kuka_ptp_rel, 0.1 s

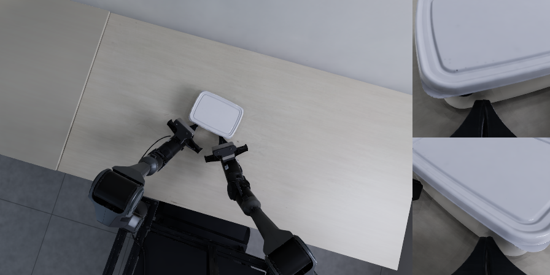R joints 54 128 -64 39 -26 -24, 358 87 28, 68 46 -58, 56 -83 1, 0. L joints -8 114 -28 21 -44 -6, 370 200 27, 73 -34 -60, -41 -91 1, 0. Camera 281 122 880, 8 3 -100, 32 -95 0

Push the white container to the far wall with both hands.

R: PTP_REL {A1 -2.31, A2 1.67, A3 -3.14, A4 -2.99, A5 1.34, A6 1.22}
L: PTP_REL {A1 -0.03, A2 1.87, A3 -4.21, A4 0.60, A5 1.56, A6 -1.12}
